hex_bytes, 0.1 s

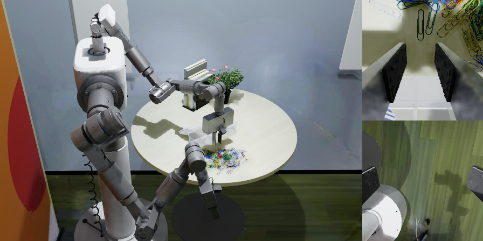R 128 1213 1160, 28 96 5, 15 0 -99, 94. L 182 1268 1660, 0 100 -1, -81 0 -59, 28. Camera 1297, 0 56 83, 100 0 0

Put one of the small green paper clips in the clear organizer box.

8008008008008008000007F77F2812800800800D66
